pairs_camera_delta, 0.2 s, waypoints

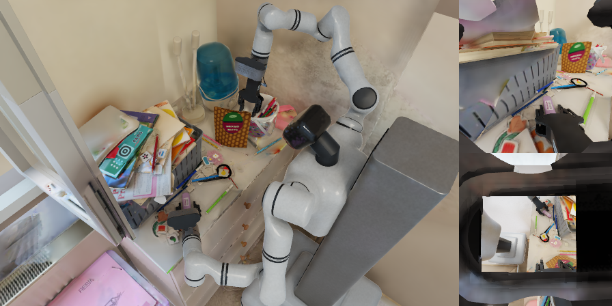R 66 -154 1129, -15 77 63, -81 -46 36, 45. L -155 195 1162, -19 -39 90, 98 -8 17, 46. Camera 1049, 0 -62 -78

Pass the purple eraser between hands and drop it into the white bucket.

R: position x=+0 y=+0 z=+0 rotation rx=+0.1 ry=+0.1 rz=-0.1 grip=+1 | L: position x=-3 y=+0 z=+2 rotation rx=-0.2 ry=-0.2 rz=-0.3 grip=-1
